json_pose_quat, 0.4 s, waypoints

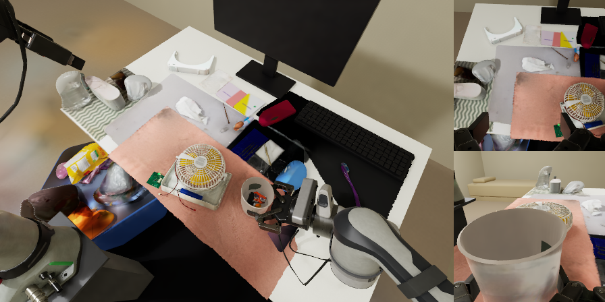R 443 -67 48, -17 93 -32, 98 18 -1, 83. L 351 365 409, 51 0 -86, 2 -100 1, 88. Camera 208 -137 715, 42 30 -86, 58 -81 0
{"right": {"position": [0.443, -0.067, 0.048], "rotation": [0.450, -0.523, -0.623, -0.369], "gripper": 0.083}, "left": {"position": [0.351, 0.365, 0.409], "rotation": [0.000, 0.964, 0.009, 0.265], "gripper": 0.088}}

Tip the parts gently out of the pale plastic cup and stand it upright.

{"right": {"position": [0.444, -0.066, 0.061], "rotation": [0.451, -0.521, -0.619, -0.378], "gripper": 0.066}}
